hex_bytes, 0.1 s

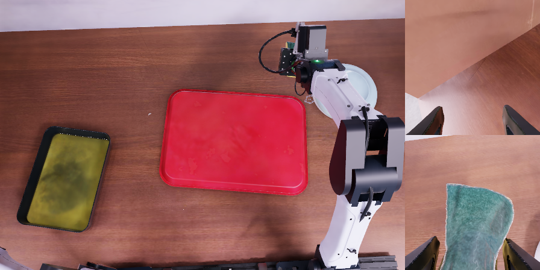R 252 801 543, 2 75 66, 100 4 -8, 50. L -581 711 66, -83 52 23, 42 29 86, 47. Camera 902, 0 93 37, 100 0 0

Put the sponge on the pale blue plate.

7E69B17E077B7F789A84E80080080080080080081D
